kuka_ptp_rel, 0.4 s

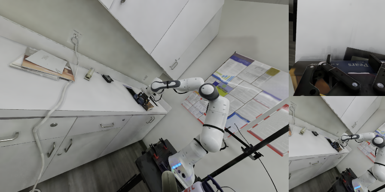R joints -1 28 -2 -108 2 136 73, 634 -37 15, 0 2 -100, 98 18 1, 88. Camera 156 789 374, 49 -83 -26, -59 -54 61

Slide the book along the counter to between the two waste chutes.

PTP_REL {A1 -2.13, A2 1.68, A3 -0.61, A4 2.93, A5 0.52, A6 -1.35, A7 -2.27}
GRIP(87.8)
